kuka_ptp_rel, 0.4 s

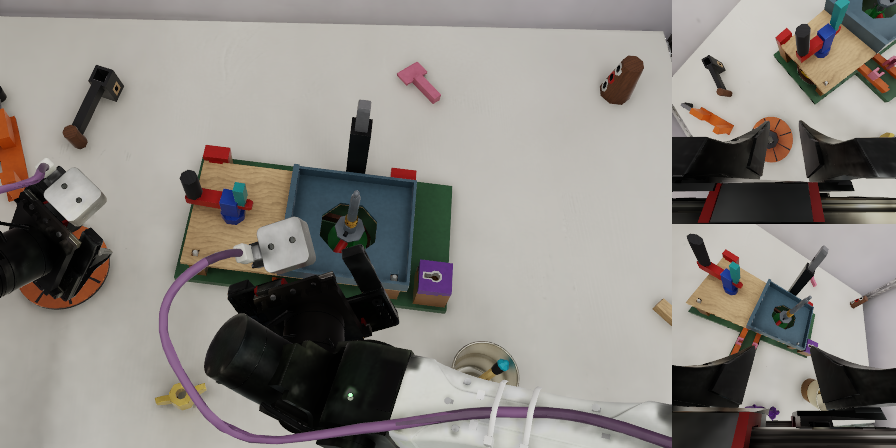R joints 70 97 71 -28 61 24, 261 -2 167, 91 -2 -41, 16 -91 39, 89. L joints 10 71 41 -12 38 41, 334 276 119, 68 -50 -54, -67 -72 -17, 47. Camera -12 22 863, 44 -4 -90, -1 -100 4

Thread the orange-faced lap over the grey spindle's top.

R: PTP_REL {A1 4.05, A2 -2.46, A3 -3.90, A4 4.10, A5 2.47, A6 -9.60}
R: GRIP(91.0)
L: PTP_REL {A1 5.88, A2 2.69, A3 -0.10, A4 -2.97, A5 -2.77, A6 -0.68}
L: GRIP(46.0)
